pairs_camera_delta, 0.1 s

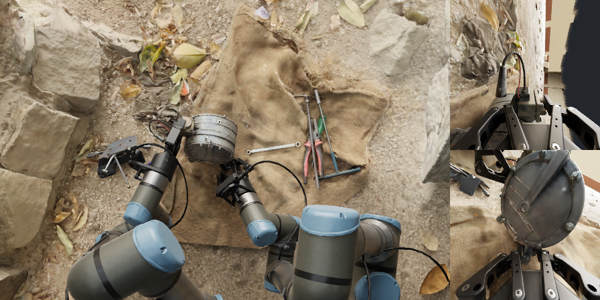R 6 38 1405, -33 -65 68, 71 -65 -27, 35. L -130 -72 1306, 34 -85 40, 11 -38 -92, 62. Camera 1439, 0 -11 -99

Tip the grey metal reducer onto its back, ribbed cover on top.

R: position x=+0 y=+0 z=-18 rotation rx=-3.9 ry=-1.0 rz=-0.5 grip=-34 | L: position x=+0 y=-5 z=-13 rotation rx=-3.8 ry=-1.0 rz=-0.5 grip=-40
